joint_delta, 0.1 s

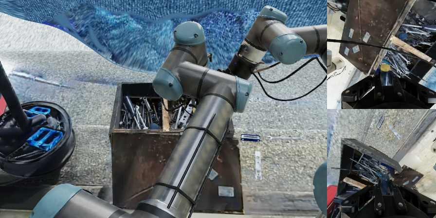R joints 82 -84 76 -74 -65 -111, 526 -136 378, -8 44 -89, -98 -19 0, 29. L joints 45 -77 70 -95 -98 33, 515 -69 382, 4 -24 -97, 98 19 0, 30. Camera -93 263 1097, 65 -21 -73, -31 -95 0

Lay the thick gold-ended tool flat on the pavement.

R499501498507501498471 L500501499501500500522
